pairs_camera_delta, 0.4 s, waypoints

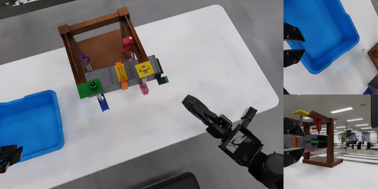R 161 22 706, -72 -65 25, 0 35 94, 24. L -392 176 629, 12 -11 99, 96 25 -9, 15. Camera 817, 0 -35 -94

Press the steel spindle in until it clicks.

R: position x=+3 y=+4 z=-2 rotation rx=+0.0 ry=-0.1 rz=-0.3 grip=-1 | L: position x=+0 y=+0 z=+0 grip=+1
